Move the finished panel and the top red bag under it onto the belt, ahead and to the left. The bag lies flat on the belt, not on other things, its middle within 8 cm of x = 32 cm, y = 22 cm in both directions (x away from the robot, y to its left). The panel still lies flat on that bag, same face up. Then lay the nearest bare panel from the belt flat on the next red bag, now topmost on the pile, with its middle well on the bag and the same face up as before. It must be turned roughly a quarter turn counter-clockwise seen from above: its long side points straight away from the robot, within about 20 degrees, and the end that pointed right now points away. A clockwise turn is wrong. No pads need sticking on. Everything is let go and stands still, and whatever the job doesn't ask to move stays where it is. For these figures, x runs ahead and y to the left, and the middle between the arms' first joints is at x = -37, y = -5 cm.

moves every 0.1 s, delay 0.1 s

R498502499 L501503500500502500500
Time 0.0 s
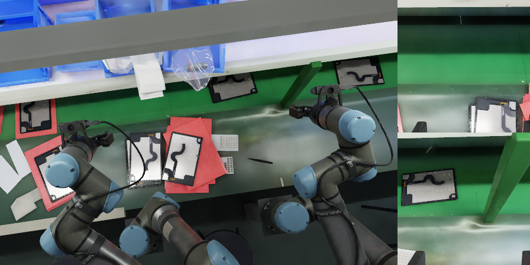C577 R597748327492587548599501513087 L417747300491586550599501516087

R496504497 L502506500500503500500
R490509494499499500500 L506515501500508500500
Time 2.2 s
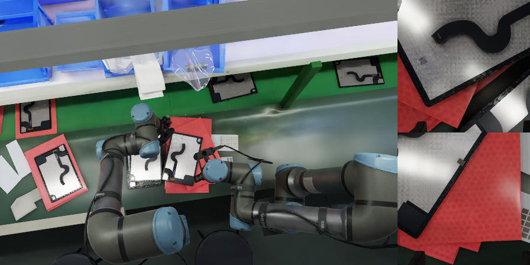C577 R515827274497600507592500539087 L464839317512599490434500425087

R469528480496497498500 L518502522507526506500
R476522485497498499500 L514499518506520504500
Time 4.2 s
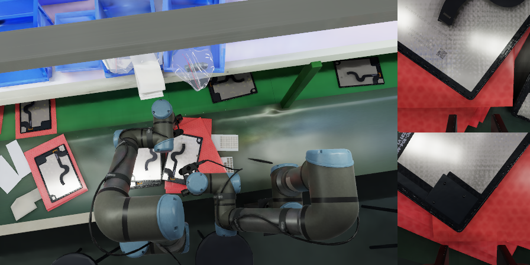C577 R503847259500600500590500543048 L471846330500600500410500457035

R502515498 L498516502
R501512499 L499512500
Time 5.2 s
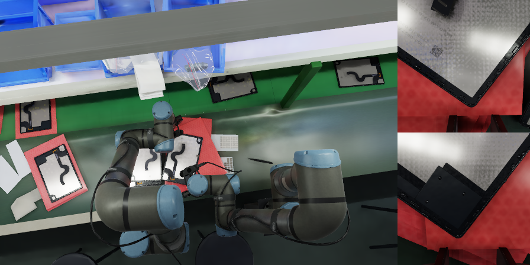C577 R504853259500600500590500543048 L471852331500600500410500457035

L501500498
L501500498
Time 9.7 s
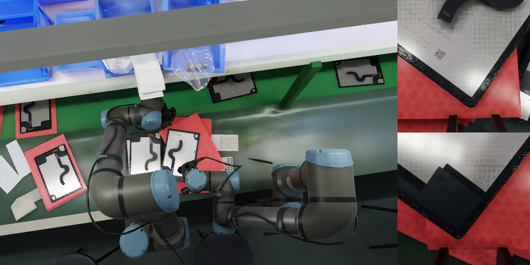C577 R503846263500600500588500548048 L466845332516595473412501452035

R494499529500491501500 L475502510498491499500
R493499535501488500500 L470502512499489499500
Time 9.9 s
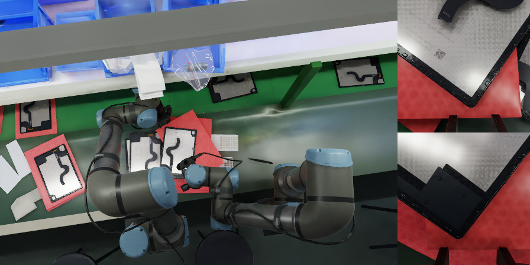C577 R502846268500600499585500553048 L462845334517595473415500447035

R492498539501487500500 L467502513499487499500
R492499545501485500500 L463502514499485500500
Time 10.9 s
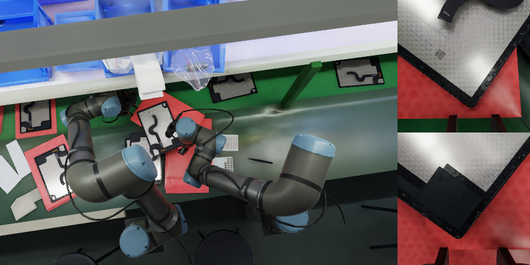C577 R493846313500600499548501588048 L425846351528595485452500412035

R482501564500482501500 L468504516499482499500
R481504566500482501500 L470506517499482499500
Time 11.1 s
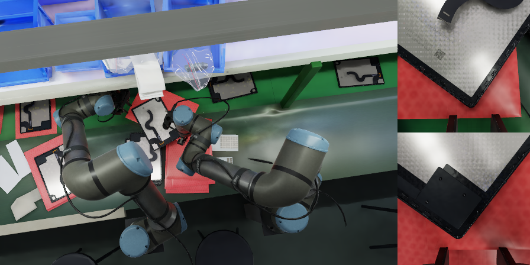C577 R491846324501600499537501593048 L418846354530595488462500407035

R480504566500482501500 L472508517499482499500
R478506564500482501500 L474510517499483499500
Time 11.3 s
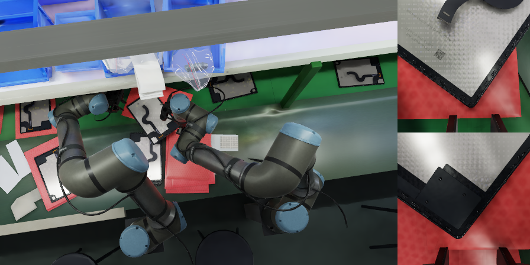C577 R487847336500600499526501596048 L412847357531595491473500404035

R478507563500483501500 L476510517499483499500
R478508558500484501500 L479510516499485499500
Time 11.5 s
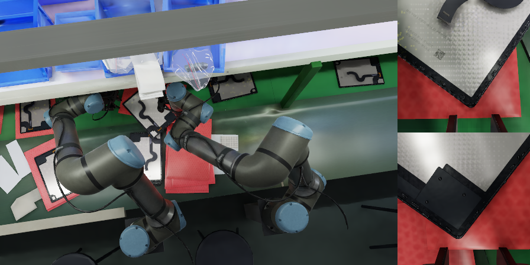C577 R484848348500600498515501599048 L407848361531595494484499401035

R479507554500485501500 L482509515500486499500
R481505547500487501500 L486507513500488499500
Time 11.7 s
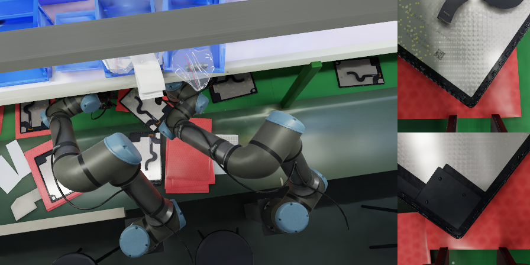C577 R480850359500600498505502600048 L402850364532595497494499400035

R482503543500488501500 L488505513500488499500
R484503536500490500500 L491505511499491499500
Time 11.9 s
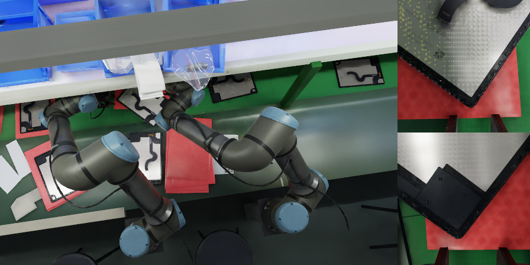C577 R477851367500600498497502600048 L399851366532595500502499400035

R485504532500491500500 L493506510500492499500
R488507524499494501500 L495508508500494499500
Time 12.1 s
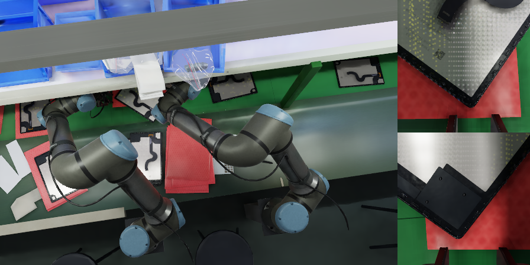C577 R475852374501600498491502600048 L396851368532595501508499400035

R490509520499495501500 L497510507500494499500
R492511512499496501500 L499512504499497498500
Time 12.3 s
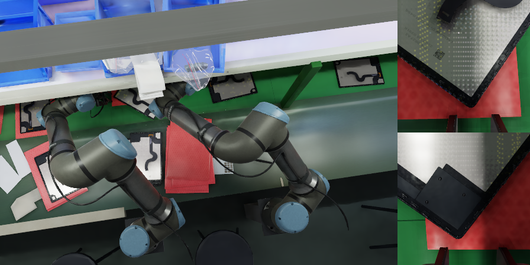C577 R473853379501600498487502599048 L395852369531595503512499401035

R494510508500497501500 L500512503500498499500
R496508503 L502510501
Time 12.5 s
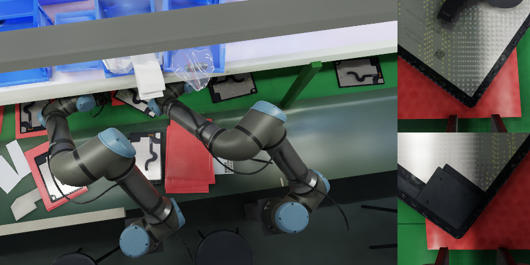C577 R472855381501600498485503599048 L394854370532595503514499401035

R496505501 L503507501
R498502499 L503505500
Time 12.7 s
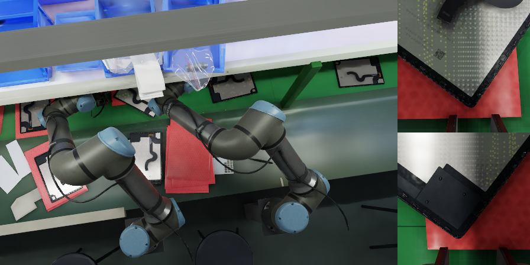C577 R472857382500600498484502599048 L394856370532595504515499401035

R498500499 L503503500
R501500500 L500502499
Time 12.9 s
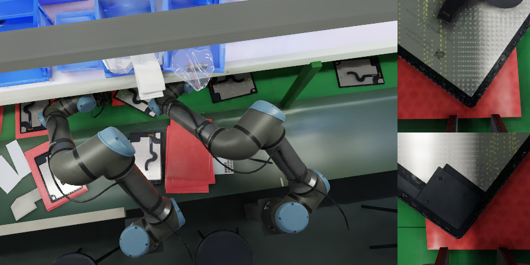C577 R472857382500600498484502599048 L394856370532595504515499401035

R503500500 L498501499
R504501500 L496501499
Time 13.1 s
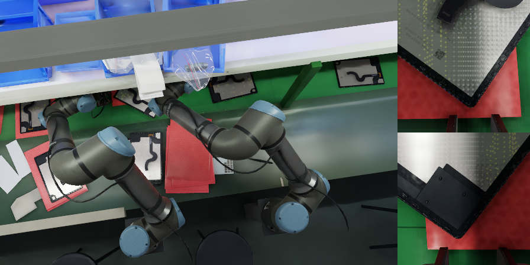C577 R472857381500600498484502599048 L394856370532595504514499401035

R505499501 L495501499
R504499501 L496501499
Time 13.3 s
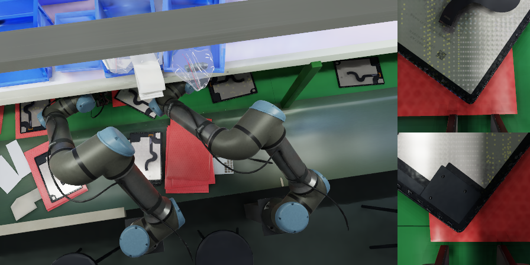C577 R473858381500600498484502599048 L393856370532595504514499401035

R502498501 L498501500
R501498500
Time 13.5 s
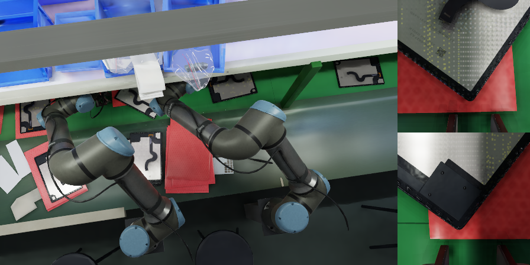C577 R473858381500600498484502599048 L393856370532595504514499401035

R500497501
R500498500
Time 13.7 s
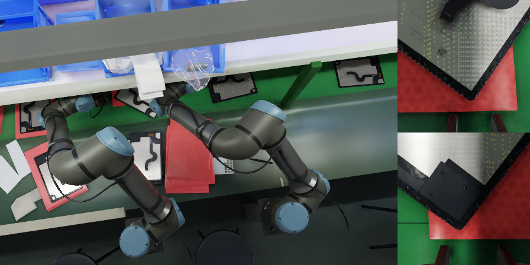C577 R473858381500600498484502599048 L393856370532595504514499401035

R500498501
hold
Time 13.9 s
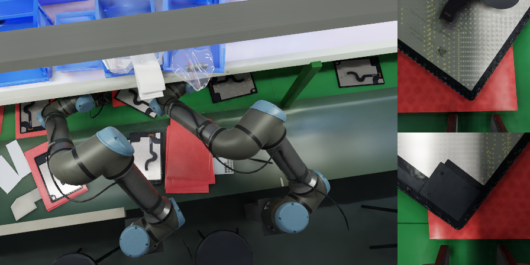C577 R473858382500600498484502599048 L393857370532595504514499401035

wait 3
R500496500 L500497500
R500494500 L500493500
R502489500 L501487500
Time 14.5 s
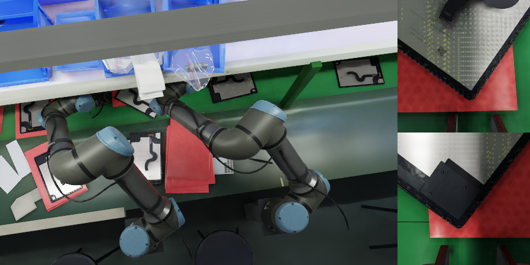C577 R473857382500600498484502599048 L393856370532595503514499401035

R505487501 L501482500
R511490502 L506486499
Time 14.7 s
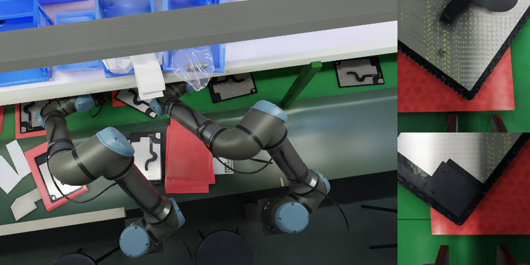C577 R474855382500600498484502599048 L393854370532595503514499401035

R516496502 L511491499
R523500503 L521496497500499502500
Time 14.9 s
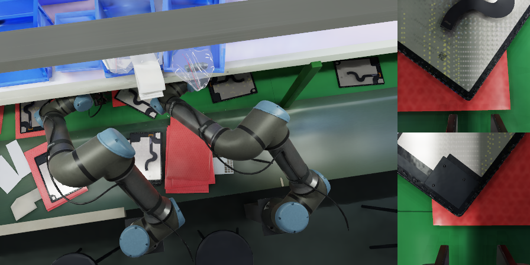C577 R476853382499600498484502599048 L394852370532595503515499401035

R527499504 L526497496
R535499506500499500490 L535498494499499503495
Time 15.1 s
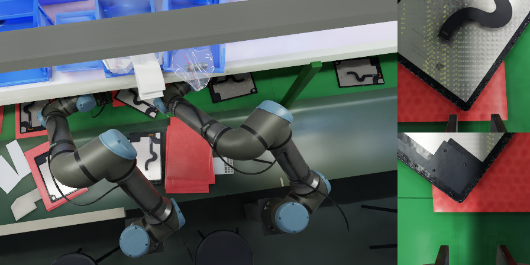C577 R480853383500600498484502599048 L398852369532595504515499401035

R540499508500499500490 L540498494499499503495
R547499510500498499485 L550498494499499505492
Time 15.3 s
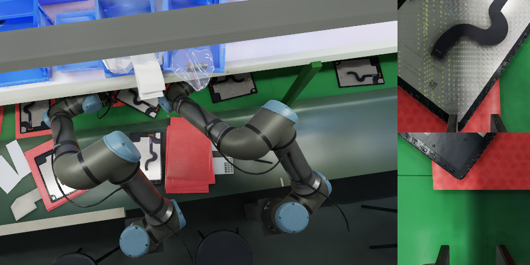C577 R486853384499600497484502599042 L404852368530595503516498401032

R551500510501499499494 L554498493500499505500
R554500511501498500487 L560497495500499505494
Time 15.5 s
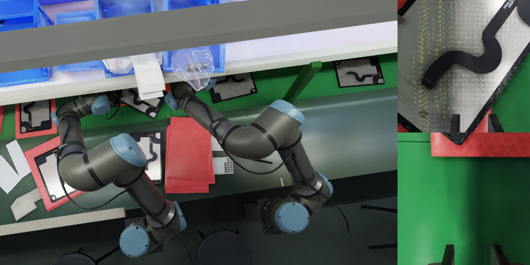C577 R495852386500600497483503598034 L413852367527596503517498401028

R554500511500499500493 L562497496499499505500
R554500511500498500490 L564498500499498506500
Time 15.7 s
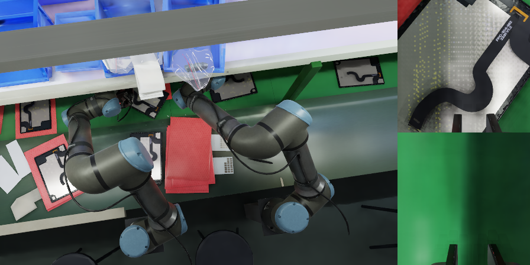C577 R505852388500600498482502598028 L424851366524597503518498402025

R554500510 L564499501499498507500
R556500510501498500500 L563502504499498507500
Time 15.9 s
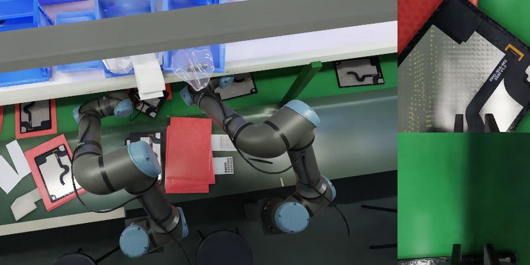C577 R515852390500600498481502598023 L435851366521598502519498402023

R556500510500498500500 L563504505499498507500
R556501508 L562507508499498507500
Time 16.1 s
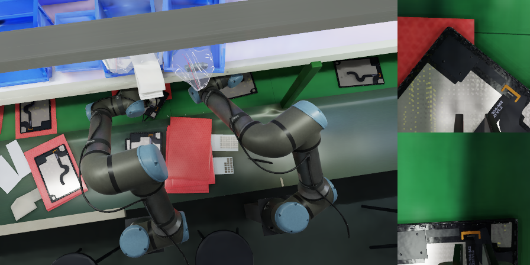C577 R525852392500600498480502598021 L447852367516599501520498402023

R555501508500498500500 L562507509499498507500
R554500508 L562505512499499506500
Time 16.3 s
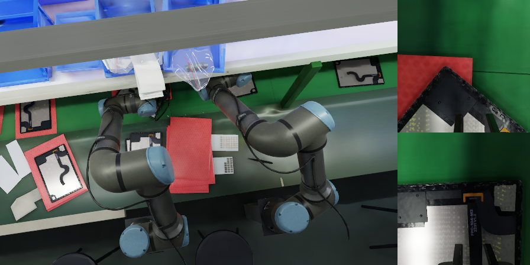C577 R535852393500600498479502598021 L458853368512599501522498402023

R555500508500498499500 L563502512499499506500
R555501508 L562501513499499505500
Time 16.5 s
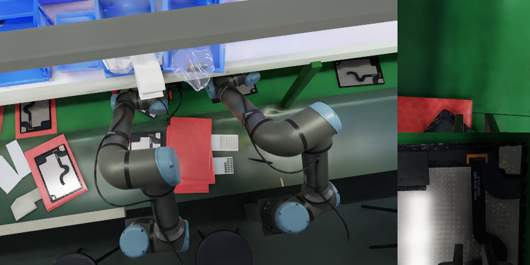C577 R545852395500600498477502597021 L470854370508600500522498403023

R555501508500498500500 L562500514498499504500
R550501507 L559500515499499503500
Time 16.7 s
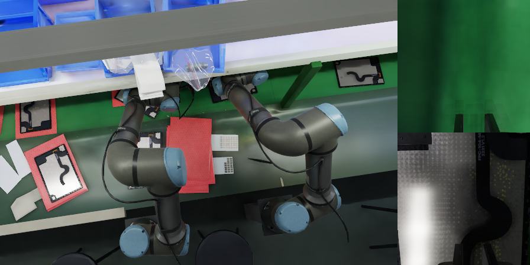C577 R555852396501600498477502597021 L481854373505600500523498403023

R545501506 L557500516499499503500
R538503505 L549501514500499503500
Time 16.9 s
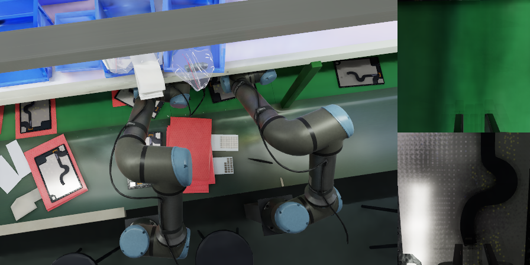C577 R564852398500600498476502597021 L492854376503600499524498403023

R534504505 L544501514
R526506504 L536502511
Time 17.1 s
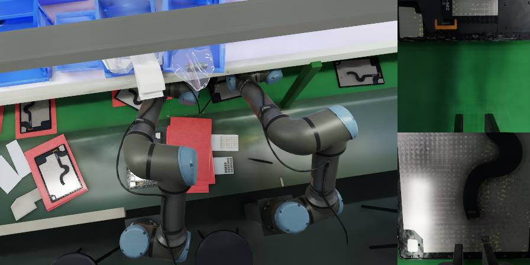C577 R571852399500600498476502597021 L500854379501600499525498403023

R522507503 L531502510499500501500
R514508501 L523502507
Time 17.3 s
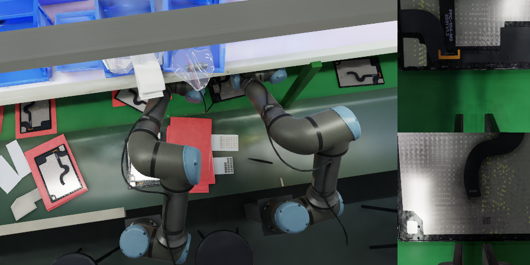C577 R576853400500600499476501597021 L507854381501600498525498403023

R510507500 L518501505
R504506500 L510501502
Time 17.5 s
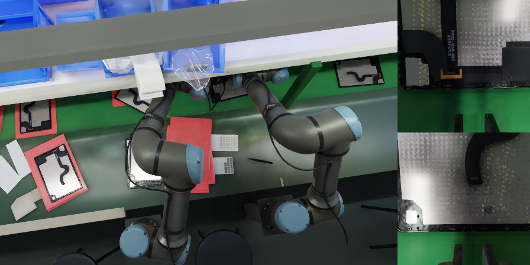C577 R578853400500600499476501597021 L511854383500600498525498403023

R503505500 L506500501
R501504499
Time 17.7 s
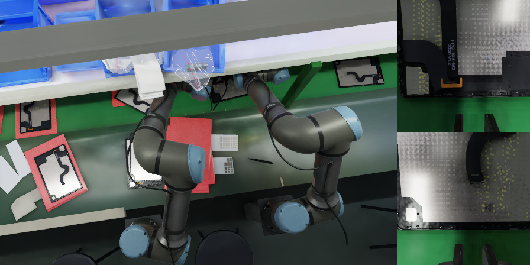C577 R579854400500600498476502597021 L512855383500600498525498403023

R501503499
R500503499
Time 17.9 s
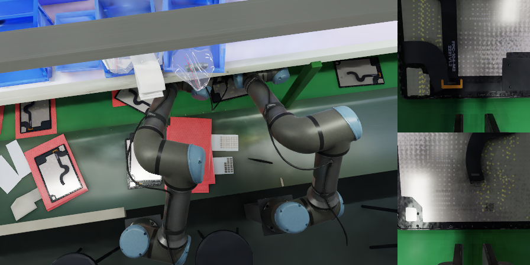C577 R579854400500600498476502597021 L513854383500600498525498403023

R500502500
hold
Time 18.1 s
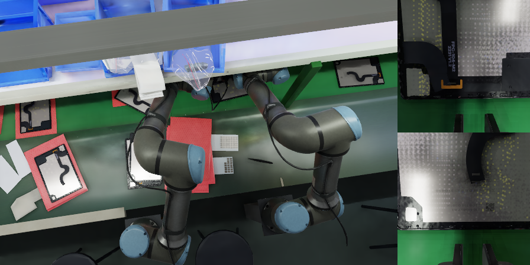C577 R579854400500600498476502597021 L513854383500600498525498403023

hold
hold
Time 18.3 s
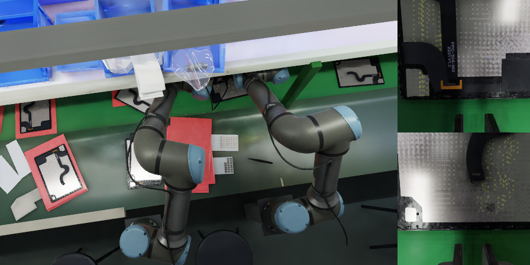C577 R579855400500600498476502597021 L513854383500600498525498403023

hold
R499501499 L501501500
R498502498 L502502500
R497504497 L504504500
R496506497500499499500 L506505500
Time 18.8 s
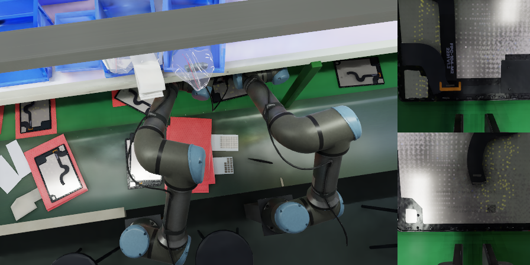C577 R579855400500600498476502597021 L513855383500600498525498403023

R497508498 L505506501
R498509499 L503506501
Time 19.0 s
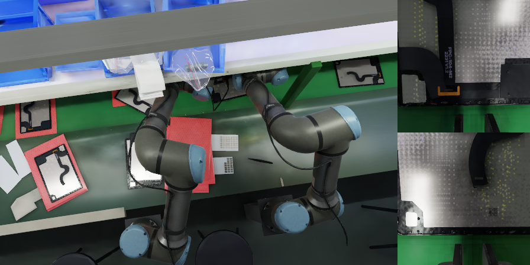C577 R578856399501600498475502597021 L514856383500600498525498403023

R499507499 L500505501
R499505499 L500504500
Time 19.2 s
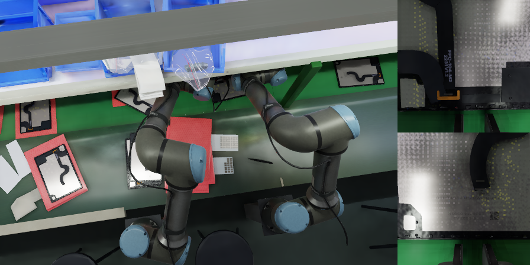C577 R578858399501600498475502597021 L515857383500600498525498403023

R499503499 L500504500
R500503500 L500504500
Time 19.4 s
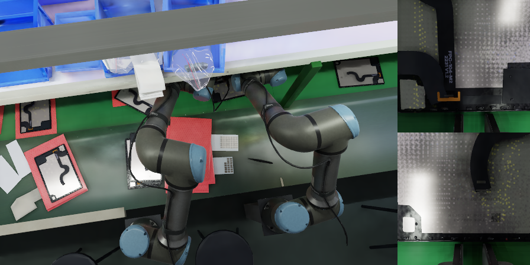C577 R578858399501600498475502597021 L515858383500600498525498403023

R500503500 L500503500
R500502500
